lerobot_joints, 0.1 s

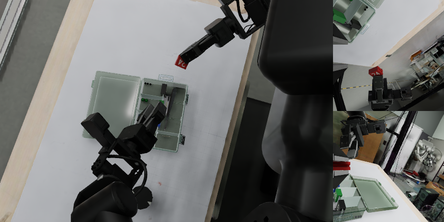R joints 43 -30 2 -113 -68 21 31, 229 -145 172, 61 76 -22, 20 -42 -89, 14. L joints -36 48 -76 -96 73 27 -35, 266 10 160, -19 -91 -37, -62 -18 76, 31. Camera 176 216 1103, 7 -22 -97, -96 -29 0
{"right_j1.pos": 43.5, "right_j2.pos": -30.0, "right_j3.pos": 1.5, "right_j4.pos": -113.2, "right_j5.pos": -67.7, "right_j6.pos": 21.0, "right_j7.pos": 31.4, "right_grip.pos": 13, "left_j1.pos": -36.1, "left_j2.pos": 48.1, "left_j3.pos": -76.3, "left_j4.pos": -96.4, "left_j5.pos": 72.7, "left_j6.pos": 27.3, "left_j7.pos": -35.5, "left_grip.pos": 29}

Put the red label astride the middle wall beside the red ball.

{"right_j1.pos": 39.0, "right_j2.pos": -26.4, "right_j3.pos": 4.9, "right_j4.pos": -110.0, "right_j5.pos": -70.1, "right_j6.pos": 21.5, "right_j7.pos": 35.6, "right_grip.pos": 8, "left_j1.pos": -33.4, "left_j2.pos": 47.7, "left_j3.pos": -75.0, "left_j4.pos": -93.3, "left_j5.pos": 77.8, "left_j6.pos": 25.4, "left_j7.pos": -39.6, "left_grip.pos": 30}
